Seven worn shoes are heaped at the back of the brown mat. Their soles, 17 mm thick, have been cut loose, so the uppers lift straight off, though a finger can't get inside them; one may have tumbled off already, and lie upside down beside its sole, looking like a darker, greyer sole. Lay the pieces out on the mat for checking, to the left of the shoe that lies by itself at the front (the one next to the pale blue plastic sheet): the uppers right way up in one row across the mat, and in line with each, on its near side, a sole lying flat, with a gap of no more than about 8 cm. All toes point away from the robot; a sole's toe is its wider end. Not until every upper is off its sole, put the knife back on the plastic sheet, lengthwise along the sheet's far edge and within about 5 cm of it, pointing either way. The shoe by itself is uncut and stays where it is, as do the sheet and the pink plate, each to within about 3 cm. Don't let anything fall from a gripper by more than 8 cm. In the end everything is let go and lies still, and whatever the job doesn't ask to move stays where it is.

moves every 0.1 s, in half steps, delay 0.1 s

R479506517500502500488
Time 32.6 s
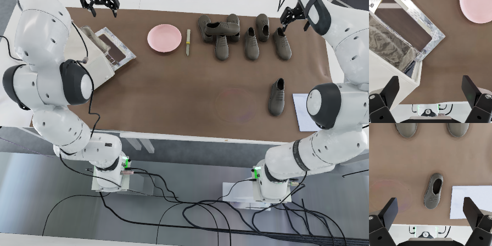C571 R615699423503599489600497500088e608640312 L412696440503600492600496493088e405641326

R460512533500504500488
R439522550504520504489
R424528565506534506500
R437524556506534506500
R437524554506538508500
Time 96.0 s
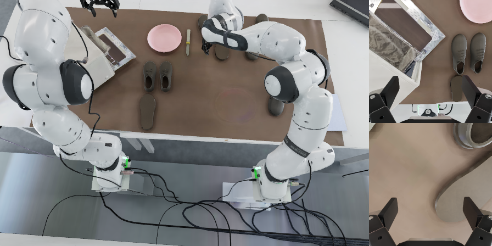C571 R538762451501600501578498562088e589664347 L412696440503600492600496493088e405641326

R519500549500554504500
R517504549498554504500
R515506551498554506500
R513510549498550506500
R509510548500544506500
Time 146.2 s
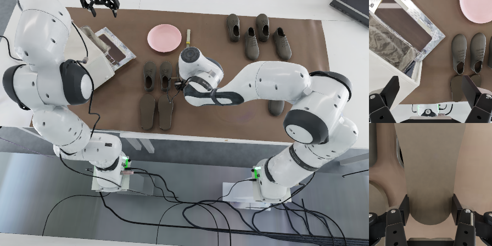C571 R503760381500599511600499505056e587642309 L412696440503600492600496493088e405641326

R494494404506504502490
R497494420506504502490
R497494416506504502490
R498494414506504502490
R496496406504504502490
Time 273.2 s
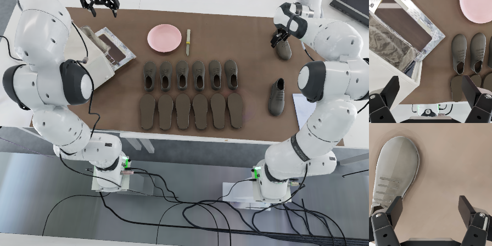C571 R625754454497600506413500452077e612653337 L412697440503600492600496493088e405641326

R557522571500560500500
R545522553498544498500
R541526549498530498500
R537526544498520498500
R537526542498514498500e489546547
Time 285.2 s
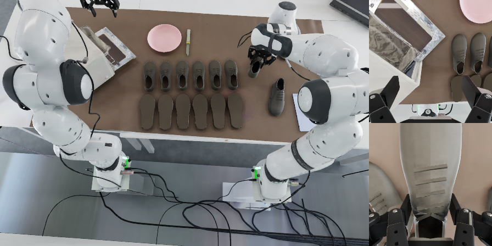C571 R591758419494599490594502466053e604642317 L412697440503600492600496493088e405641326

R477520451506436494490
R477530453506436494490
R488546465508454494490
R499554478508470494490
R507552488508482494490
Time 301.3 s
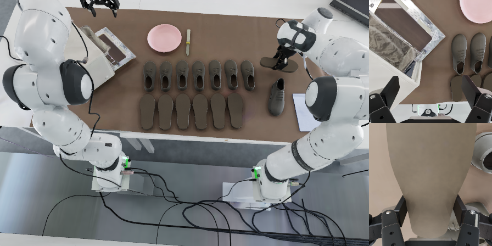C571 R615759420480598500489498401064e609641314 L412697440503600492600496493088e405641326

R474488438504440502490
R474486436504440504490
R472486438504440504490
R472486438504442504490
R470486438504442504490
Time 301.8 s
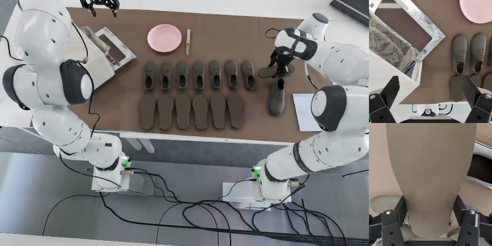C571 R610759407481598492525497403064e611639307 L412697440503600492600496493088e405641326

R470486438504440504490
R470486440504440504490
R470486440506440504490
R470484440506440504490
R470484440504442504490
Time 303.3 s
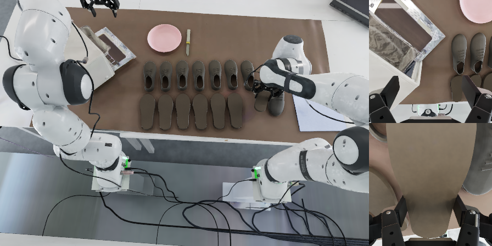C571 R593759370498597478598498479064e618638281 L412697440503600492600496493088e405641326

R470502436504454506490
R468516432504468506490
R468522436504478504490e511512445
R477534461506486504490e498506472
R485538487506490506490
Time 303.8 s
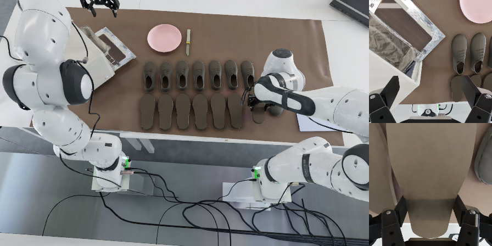C571 R588764356503597477600497500064e621639274 L412697440503600492600496493088e405641326

R492538505506496506490
R497532514504498506490
R497528518502498506490
R497524522
R498522524
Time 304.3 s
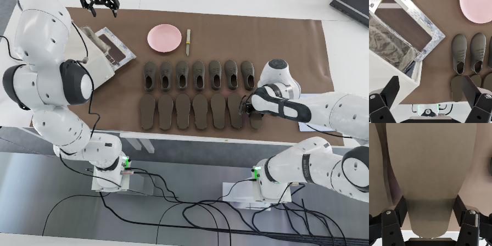C571 R588771353502598479600498501064e620639274 L412697440503600492600496493088e405641326

R498520524
R497520522
R497518522
R497514522500500506490
R497508522500500506490
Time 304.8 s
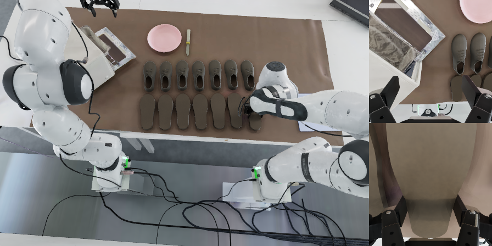C571 R588775354503598478600497501064e619639278 L412697440503600492600496493088e405641326

R497504522500500506490
R497500522502500506490
R495500522502500506490
R497498520500500506490
R497498514
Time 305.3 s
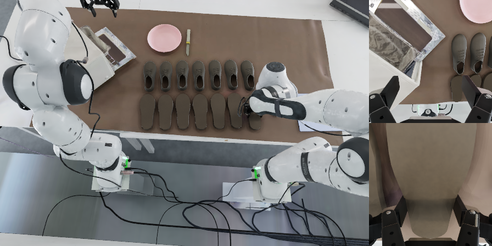C571 R588775355502598480600498502064e618638279 L412697440503600492600496493088e405641326

R497498510
R495496508
R496498504
R496498502
hold
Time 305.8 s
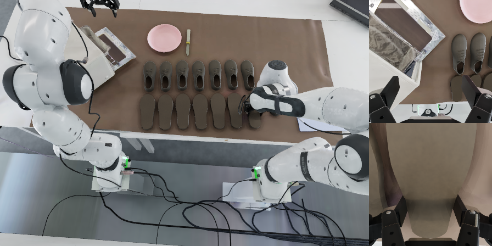C571 R587775357500598479600500501064e617638280 L412697440503600492600496493088e405641326

hold
R498498496
R498498496
R498498496
R498498496
R498498496
R498498496
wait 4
R500498500500500500514
R500498500500500500510
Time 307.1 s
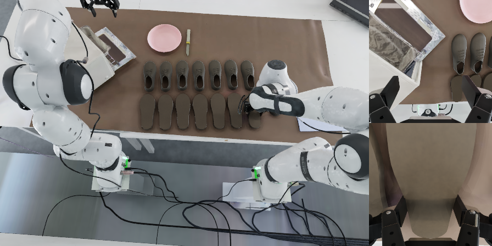C571 R587775356501598479600500501064e617638281 L412697440503600492600496493088e405641326

R500498500500500500510
R500498500502500500505
R498476500
R498452500
R483442523
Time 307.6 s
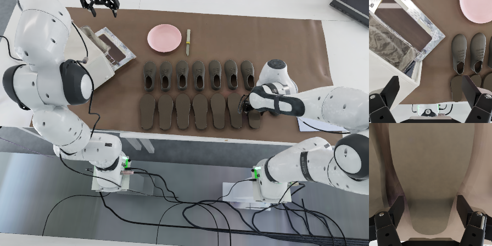C571 R587773357501598478600500502073e617638280 L412697440503600492600496493088e405641326

R469440544
R456448561
R463470550
R462488557502504498500
R458502567502506498500
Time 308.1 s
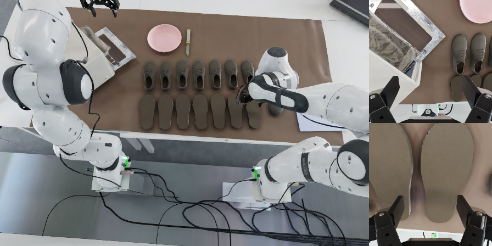C571 R580762365499598481600502504073e617638280 L412697440503600492600496493088e405641326

R451508577504508498500
R458512571504508498500
R457514577506508496500
R453514581506508498500
R448510590508508497500
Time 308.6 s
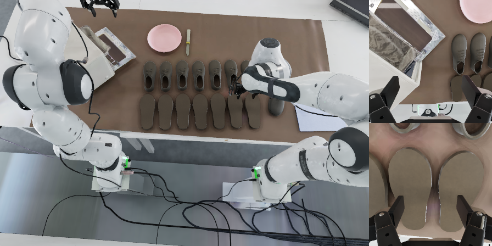C571 R572760376497599485600503503073e613637288 L412697440503600492600496493088e405641326

R457512575506506498500
R455514579506506498500
R453514581508508497500
R448512590508508499500
R457514577508508497500
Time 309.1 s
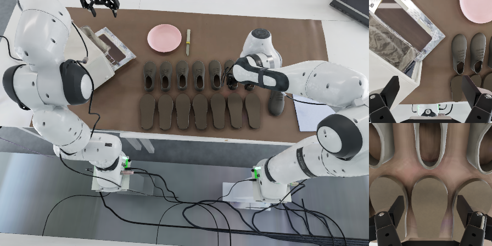C571 R563758389496599490600504503073e607638297 L412697440503600492600496493088e405641326

R457516579506508498500
R455516585508508497500
R450514591508508499500
R457516579508508499500
R455520581508508499500
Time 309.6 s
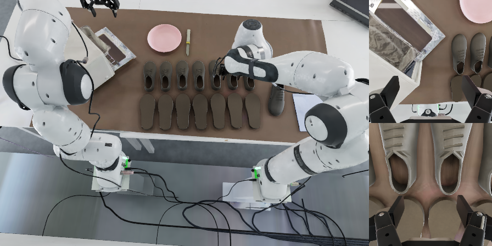C571 R554756401495600494600505502073e601639306 L412697440503600492600496493088e405641326

R453524585508510499500
R448524594508510499500
R457526581508508499500
R455528585508508499500
R454530589508508499500
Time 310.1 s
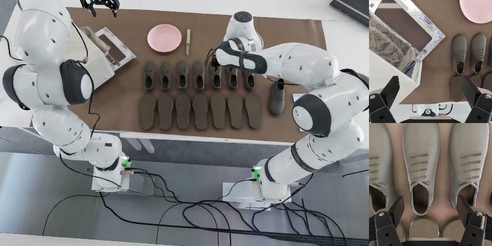C571 R545755413494600499600506501073e596642314 L412697440503600492600496493088e405641326

R448528596508510499500
R457528583508508499500
R455530585508508499500
R454532589508508499500
R450530595510510499500
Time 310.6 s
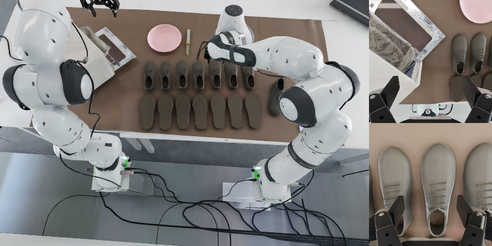C571 R536755426493600504600507501073e590647322 L412697440503600492600496493088e405641326

R457530585508510499500
R455532587508508499500
R454532591510508499500
R450530597510508499500
R459532585508508499500
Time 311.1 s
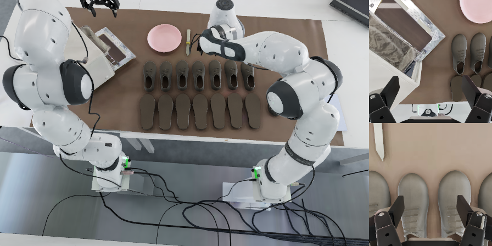C571 R527755438491599509600509499073e584653331 L412697440503600492600496493088e405641326

R457534587508508499500
R456534591508510497500
R452532597510510499500
R461532583508508497500
R461534585508508497500
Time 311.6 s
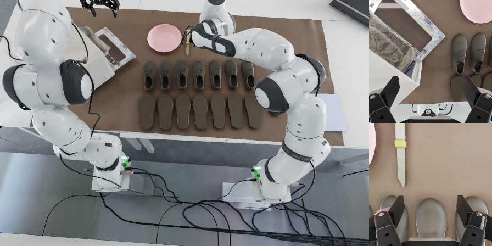C571 R518756451489598515599511498073e578661339 L412697440503600492600496493088e405641326

R460534589508508497500
R456532595508508497500
R463534585508508495500
R467538580506508496500
R473542574506508496500
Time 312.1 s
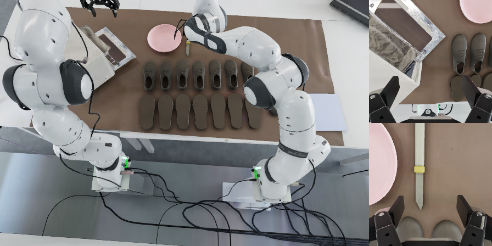C571 R509756463488598518599512498073e573672346 L412697440503600492600496493088e405641326

R478542568504508496500
R484540563504506496500
R492538557504506496500
R497538552504506496500
R501536546504508496500
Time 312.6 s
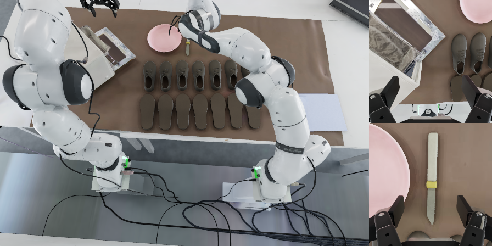C571 R504757470489597519599512498073e569684352 L412697440503600492600496493088e405641326

R501536544504508496500
R501536540504508496500
R503536540504508496500
R506536538504508496500
R510536533504508496500
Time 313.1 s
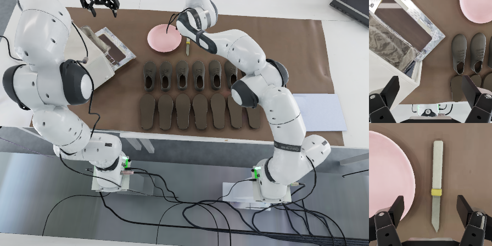C571 R501758473489597519599512498073e568692355 L412697440503600492600496493088e405641326

R512534527504506496500
R514534523504506496500
R515532519502506496500
R517532517502506496500
R515528517502506496500
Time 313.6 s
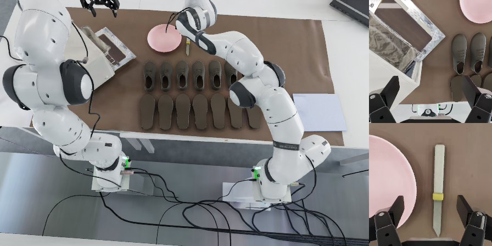C571 R501760475489597520599512497073e567697357 L412697440503600492600496493088e405641326

R511520513504504496500
R507510510
R504500506
R500494502
R500494502
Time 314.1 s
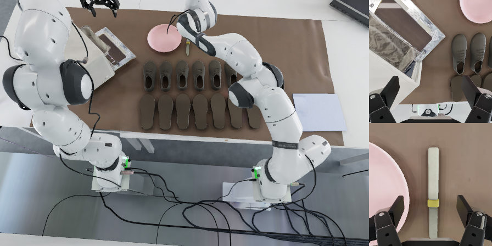C571 R503763476491597521599510495073e567701358 L412697440503600492600496493088e405641326

R498496498
hold
R500500496
R502500496
R504500496
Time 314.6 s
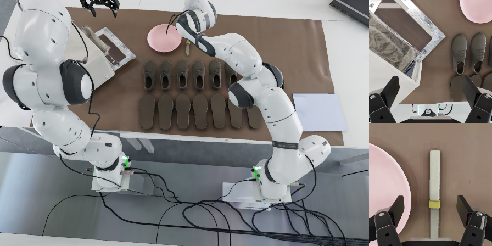C571 R502762477491597522599510495073e567701357 L412697440503600492600496493088e405641326

R504500496
R504500496
R504500496
R502500496
hold
hold
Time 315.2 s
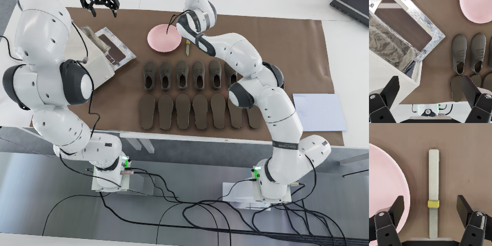C571 R503762476491597521599510495073e567700357 L412697440503600492600496493088e405641326

hold
hold
hold
hold
R500520502500500500486
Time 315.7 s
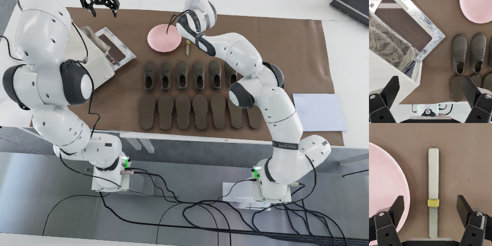C571 R503762476491597521599510495073e567699357 L412697440503600492600496493088e405641326

R500536500500500500486
R500546500500500500487
R500548500
R500540500
R498530502
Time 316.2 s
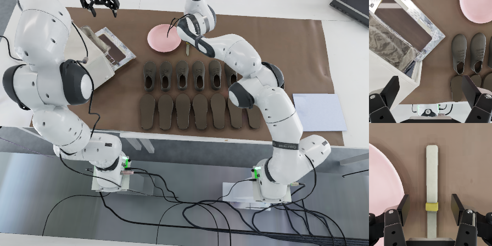C571 R503769476492597521599510495059e567699357 L412697440503600492600496493088e405641326

R498526502
R496524504
R496524504
R496526504
R496522506
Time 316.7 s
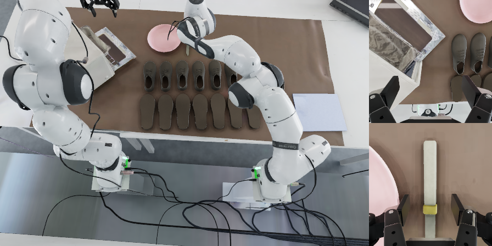C571 R503772475492597521599509495059e567699357 L412697440503600492600496493088e405641326

R496518506
R496512506
R494508506
R494508506
R494508506
R494506506
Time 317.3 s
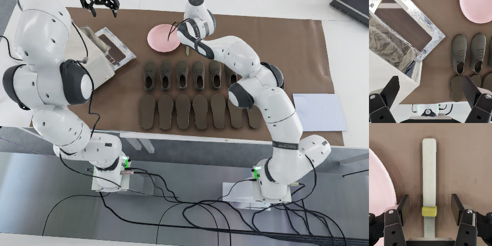C571 R503774475492597521599509495059e567700357 L412697440503600492600496493088e405641326

R496504506
R496502506
R496498506
R496496504
R498498504
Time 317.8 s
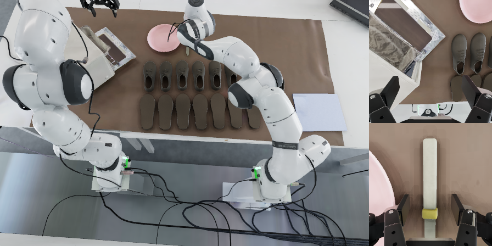C571 R503775476492597522599510495059e567701357 L412697440503600492600496493088e405641326

hold
hold
hold
R504500498
R504500496
